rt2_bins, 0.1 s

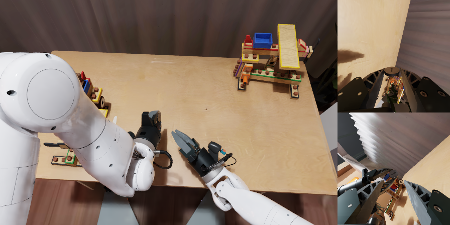R 396 -51 137, 67 72 19, 50 -24 -83, 49. L 441 9 155, 86 -18 -47, 50 18 85, 36. Camera 105 -46 829, 47 3 -88, 7 -100 0

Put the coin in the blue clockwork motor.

0 128 128 128 128 128 128 100 130 135 135 119 130 140 255
